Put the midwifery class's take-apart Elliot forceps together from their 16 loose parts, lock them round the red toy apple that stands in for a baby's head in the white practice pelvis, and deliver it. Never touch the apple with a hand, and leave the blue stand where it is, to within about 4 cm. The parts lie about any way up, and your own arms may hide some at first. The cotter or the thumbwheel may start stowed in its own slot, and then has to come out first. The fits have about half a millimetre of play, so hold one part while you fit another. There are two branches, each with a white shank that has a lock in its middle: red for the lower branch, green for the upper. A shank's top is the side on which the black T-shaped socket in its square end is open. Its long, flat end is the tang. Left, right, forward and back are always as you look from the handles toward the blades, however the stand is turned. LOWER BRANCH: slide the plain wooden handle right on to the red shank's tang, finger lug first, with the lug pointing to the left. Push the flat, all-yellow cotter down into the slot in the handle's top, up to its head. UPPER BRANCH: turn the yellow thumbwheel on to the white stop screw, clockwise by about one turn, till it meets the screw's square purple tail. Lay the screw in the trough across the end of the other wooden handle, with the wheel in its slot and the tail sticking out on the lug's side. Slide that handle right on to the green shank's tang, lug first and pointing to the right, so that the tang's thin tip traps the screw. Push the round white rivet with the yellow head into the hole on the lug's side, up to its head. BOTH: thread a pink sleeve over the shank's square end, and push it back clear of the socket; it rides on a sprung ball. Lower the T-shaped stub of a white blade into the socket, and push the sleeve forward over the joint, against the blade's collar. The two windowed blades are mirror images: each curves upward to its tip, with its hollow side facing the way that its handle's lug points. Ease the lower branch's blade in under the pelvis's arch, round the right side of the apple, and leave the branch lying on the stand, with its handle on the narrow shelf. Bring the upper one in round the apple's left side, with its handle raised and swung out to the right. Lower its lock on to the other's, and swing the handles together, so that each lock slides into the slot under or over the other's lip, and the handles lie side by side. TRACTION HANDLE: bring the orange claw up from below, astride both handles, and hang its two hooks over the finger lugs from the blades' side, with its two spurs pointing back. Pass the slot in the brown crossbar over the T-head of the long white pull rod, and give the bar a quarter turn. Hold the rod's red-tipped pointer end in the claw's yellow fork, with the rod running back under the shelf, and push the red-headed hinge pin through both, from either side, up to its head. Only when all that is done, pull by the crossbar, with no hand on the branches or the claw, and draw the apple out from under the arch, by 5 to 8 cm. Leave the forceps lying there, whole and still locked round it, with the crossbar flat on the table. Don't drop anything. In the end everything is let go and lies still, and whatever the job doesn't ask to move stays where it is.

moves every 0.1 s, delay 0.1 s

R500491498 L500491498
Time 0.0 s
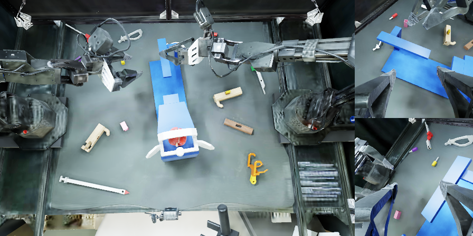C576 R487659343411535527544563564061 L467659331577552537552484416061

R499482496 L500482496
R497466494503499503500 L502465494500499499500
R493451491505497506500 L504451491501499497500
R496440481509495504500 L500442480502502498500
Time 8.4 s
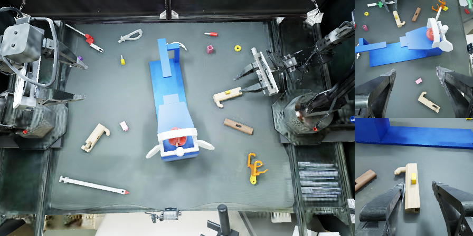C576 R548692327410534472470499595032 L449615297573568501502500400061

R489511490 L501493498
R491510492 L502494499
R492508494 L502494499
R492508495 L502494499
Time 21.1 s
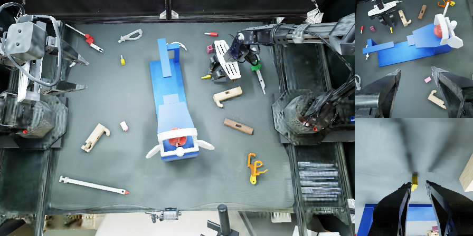C576 R530700341471595486531496405020 L448619306571570509499513401045

R507475505491521500527 L495543556516500514500
R510479504487528499515 L492544559515500516500
R512481502485531499500 L490544560513501516500
R513483500484532498500 L486543558511502516500
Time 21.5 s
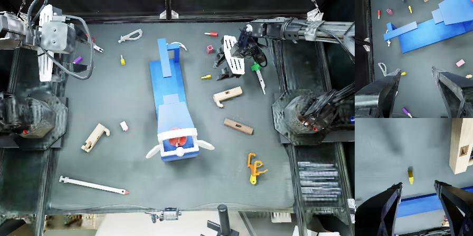C576 R533694341470594482506483402046 L446631323559578521493531405045

R515486498482533497500 L484543558509502517500
R516488496481533497500 L480542556507502517500
R517490495481533497500 L478542554506503516500
R517491495481533496500 L473543553504504515500
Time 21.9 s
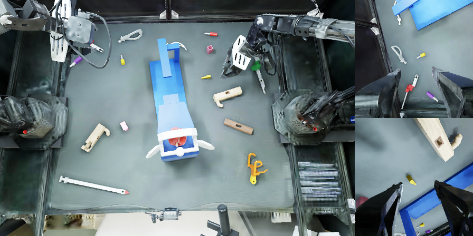C576 R539691339467591474466463413046 L440644344544585529480540411045

R516492495481533496500 L471543551502504515500
R515492494480532496500 L467543549501503514500
R515493494479532496500 L465543546499503513500
R514494493479532497500 L462545542498504512500
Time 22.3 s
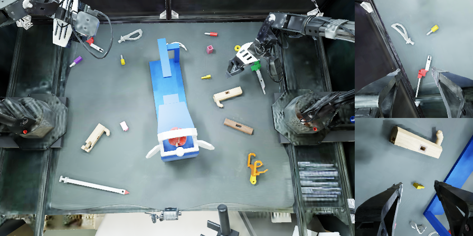C576 R545688337461585466431448449046 L429660364528591530464538415045

R514494493479532496500 L461546539497504512500
R513495493478532496500 L461548534497504511500
R512495493478532497500 L460550531496504509500
R511496493477531497500 L465549524496503507500
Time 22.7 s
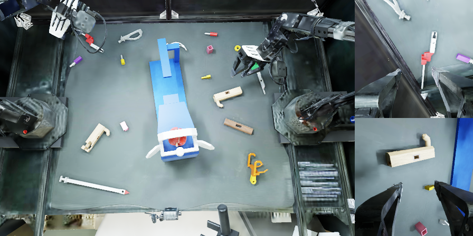C576 R550687334452579461416446493046 L416676378517595526452530418045

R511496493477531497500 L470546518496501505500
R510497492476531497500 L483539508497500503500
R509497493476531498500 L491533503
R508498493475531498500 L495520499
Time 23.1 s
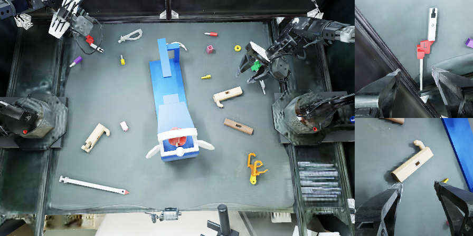C576 R554687331444571459418454533046 L409689383513597523450526418045

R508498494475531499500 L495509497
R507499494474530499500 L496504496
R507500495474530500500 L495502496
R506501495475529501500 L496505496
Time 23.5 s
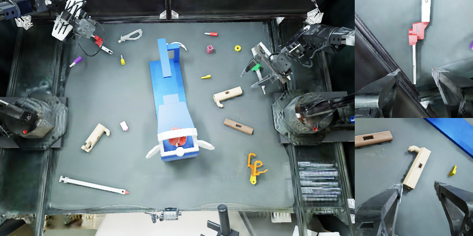C576 R558687329430560462439476575046 L409692384512597523449526418045

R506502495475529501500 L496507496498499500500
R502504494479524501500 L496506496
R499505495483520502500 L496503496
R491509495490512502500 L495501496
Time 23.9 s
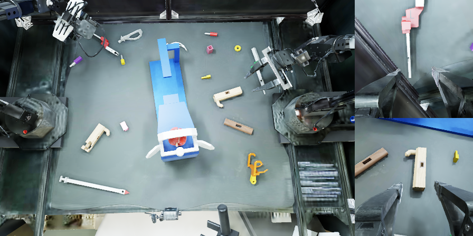C576 R559689327420552469463498593046 L409693384512597522449525418045

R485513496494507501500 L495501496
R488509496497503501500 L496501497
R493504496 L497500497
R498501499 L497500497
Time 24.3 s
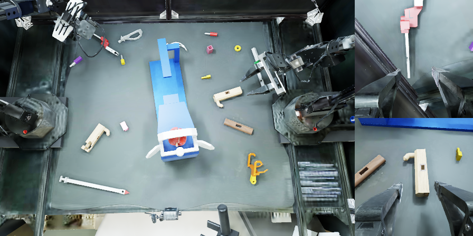C576 R556692326419550471468502595046 L409693383512597522449525417045

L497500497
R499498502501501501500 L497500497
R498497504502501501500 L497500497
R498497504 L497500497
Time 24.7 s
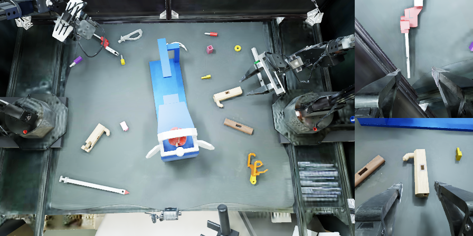C576 R556692326418550471468502595046 L409693383512597522449525417045

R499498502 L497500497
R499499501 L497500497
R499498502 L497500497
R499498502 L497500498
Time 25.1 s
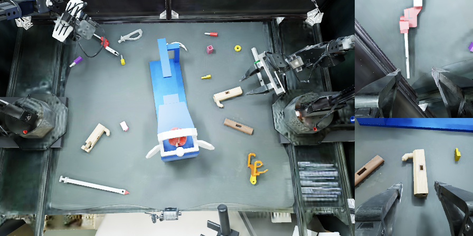C576 R556692326418550472468501595046 L409694383512597521449525417045

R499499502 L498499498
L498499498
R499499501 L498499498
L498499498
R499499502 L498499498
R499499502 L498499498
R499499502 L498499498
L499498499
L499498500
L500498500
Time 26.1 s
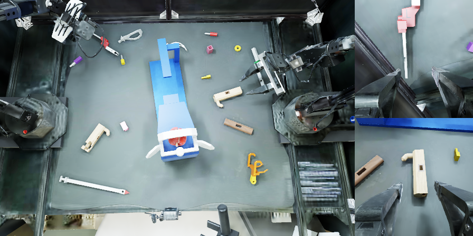C576 R555692326418550472468501595046 L408694383512597521450524417045

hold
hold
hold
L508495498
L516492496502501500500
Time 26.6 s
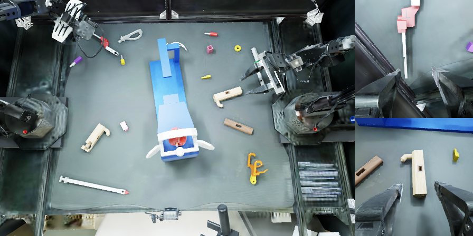C576 R555692326418550472469501595046 L408694382512597521451524416045

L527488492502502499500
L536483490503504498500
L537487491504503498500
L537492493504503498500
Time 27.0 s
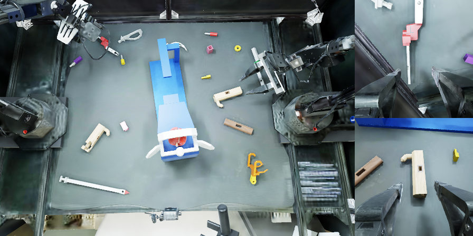C576 R555692326418550472469501595046 L415691379513597522450525417045

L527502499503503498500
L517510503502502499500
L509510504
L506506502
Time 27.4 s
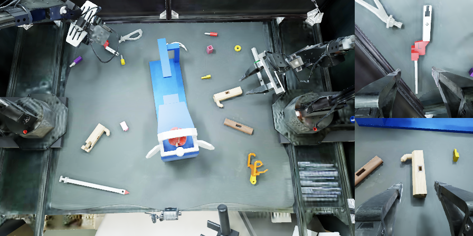C576 R555692326418550472469501595046 L422692379515596525449529419045

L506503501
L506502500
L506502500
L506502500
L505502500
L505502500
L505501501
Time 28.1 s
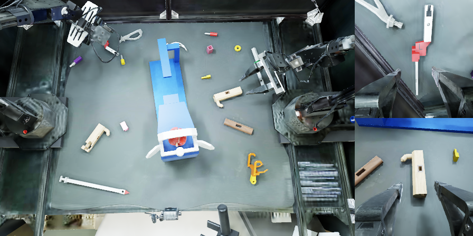C576 R555692326418550472469501595046 L422693379515596524449528419045

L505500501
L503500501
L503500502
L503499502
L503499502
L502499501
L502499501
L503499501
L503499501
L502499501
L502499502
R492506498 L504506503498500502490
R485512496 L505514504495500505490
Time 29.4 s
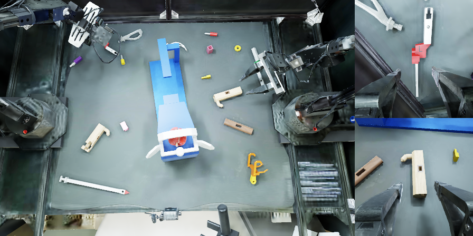C576 R555692327417550473469500595046 L423694379514596524448527419042

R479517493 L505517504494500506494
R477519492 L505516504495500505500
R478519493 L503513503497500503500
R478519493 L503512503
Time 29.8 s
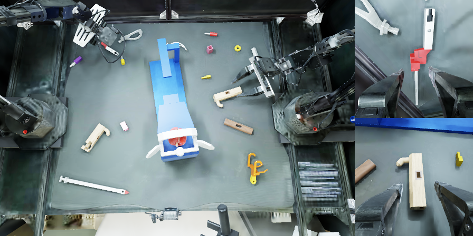C576 R548697325417549473468500595046 L424699380508598517447519417036

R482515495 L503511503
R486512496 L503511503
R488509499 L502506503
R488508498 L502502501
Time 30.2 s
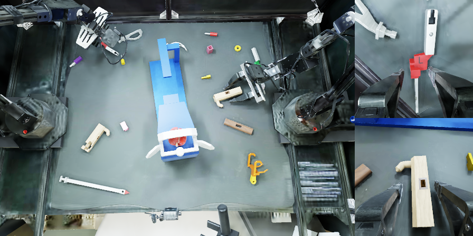C576 R542703322418550472469502595046 L424703381508598516447518417036

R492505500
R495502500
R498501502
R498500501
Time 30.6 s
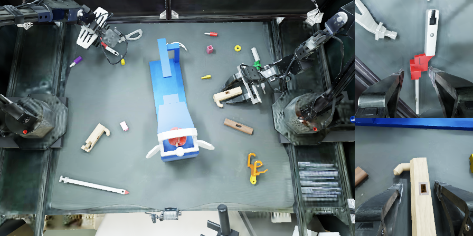C576 R540704322418550473470502595046 L424704381508598516447518417036

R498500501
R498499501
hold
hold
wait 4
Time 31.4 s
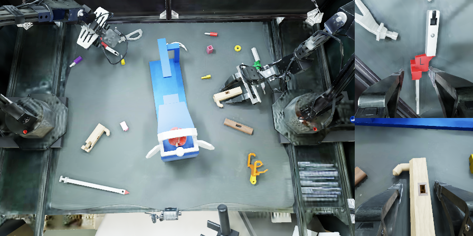C576 R540704322418550473469501595046 L425703381508598517447518417036

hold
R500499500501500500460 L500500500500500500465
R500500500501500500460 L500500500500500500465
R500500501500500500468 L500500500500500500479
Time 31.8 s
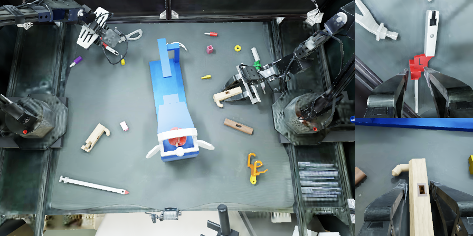C576 R539704322418550473469501595029 L425703381508598517447518417019

R501500500500500500476 L499501499500500500486
R500500500500500500476 L499501499500500500486
R501500500500500500476 L499501499500500500486
hold
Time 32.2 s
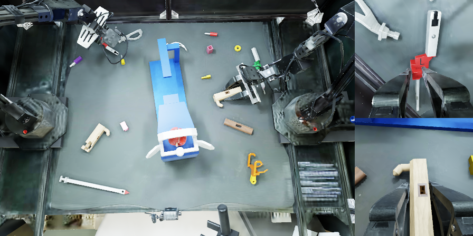C576 R539704322418550473469501595025 L425703381508598517447519417015

hold
L499501498
hold
L499501498
L499501498
L499501498
L498501498
L499501498
L499501498
L499501498
L499501498
L498501498
R500490500 L498491498
R500480500 L499481498
R496469501 L502472492500502500490
R494464500499498501490 L507466485501505499490
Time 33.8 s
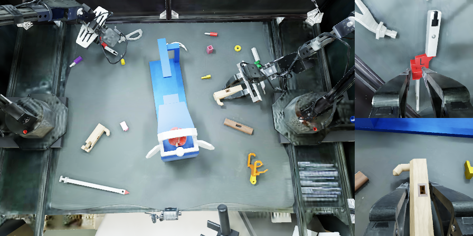C576 R539699323418550473469501595025 L424701380507599516447517417015

R480458498498493501490 L515464468502511498490
R466453499498489502490 L519465455502515498490
R453451494498486502490 L521468443502519498490
R446452491497484502490 L522471439502520499490
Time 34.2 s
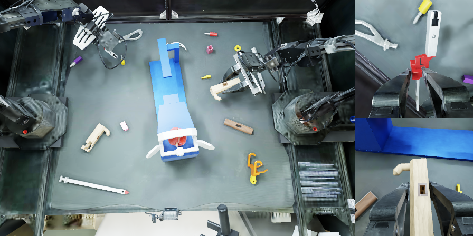C576 R530683322420548463461506592025 L432688367511598517435520427015

R442454486497484502490 L520473437502521498490
R441455482496484501490 L518475436502522498490
R441458477496484500490 L514475435502523497490
R441460473496485500490 L511477434502524498490
